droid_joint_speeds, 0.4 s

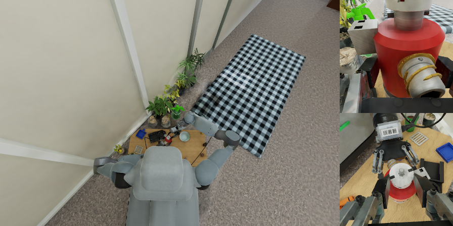R joints 3 46 -60 91 27 4 -68, 334 -26 306, -39 58 -72, 81 58 2, 36. L joints 50 -44 53 -101 -28 -18 -27, 339 -30 223, 70 -67 -27, -69 -72 -1, 68. Camera -4 -20 1557, 42 -1 -91, 2 -100 2

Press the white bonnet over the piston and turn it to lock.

[-0.04, 0.02, -0.02, -0.05, -0.03, 0.04, 0.03, 1.00, 0.00, 0.00, 0.00, 0.00, 0.00, 0.00, 0.00, 0.73]
